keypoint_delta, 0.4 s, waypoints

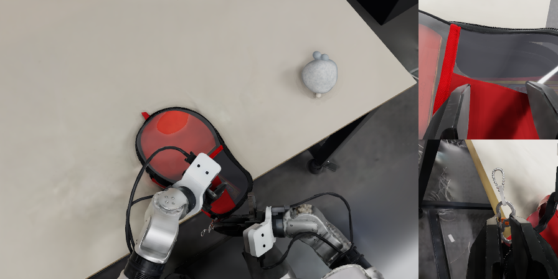R 19 806 111, -96 29 1, -14 -49 86, 7. L 15 805 207, 52 68 52, 74 -6 -66, 41. Camera 844, 0 94 34, 100 0 0

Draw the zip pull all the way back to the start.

R496501496498493504500501492 L497513496494502503500501497
